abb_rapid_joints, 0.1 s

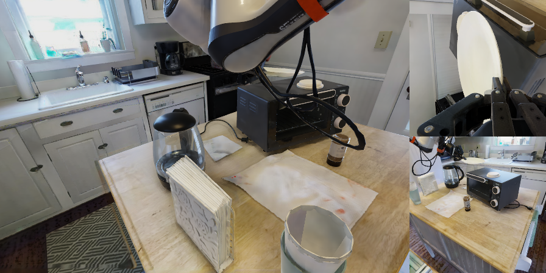R joints 36 32 -24 -88 -46 100 26, 673 -25 295, 6 -85 -52, -3 52 -85, 5. Camera 297 484 422, 70 -53 -48, -62 -78 -6
MoveAbsJ [35.7,32.0,-24.4,-87.9,-46.3,100.2,25.8], vmax, fine, tool0;
g_MoveTo 4.7;

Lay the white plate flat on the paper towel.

MoveAbsJ [40.4,15.9,-24.5,-109.1,-56.1,108.6,28.1], vmax, fine, tool0;
g_MoveTo 0.3;
